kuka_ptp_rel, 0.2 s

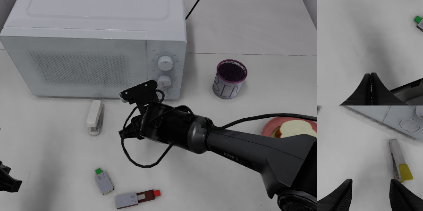R joints 51 116 -83 -36 43 51, 363 13 104, 51 7 -86, 36 -92 14, 42. L joints 8 58 -37 -11 58 34, 200 305 175, 32 -11 -94, -33 -95 0, 0. Camera 5 6 708, 56 -1 -83, 1 -100 2

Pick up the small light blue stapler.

R: PTP_REL {A1 -7.77, A2 -8.98, A3 16.88, A4 -2.18, A5 -16.16, A6 -6.38}
R: GRIP(47.6)
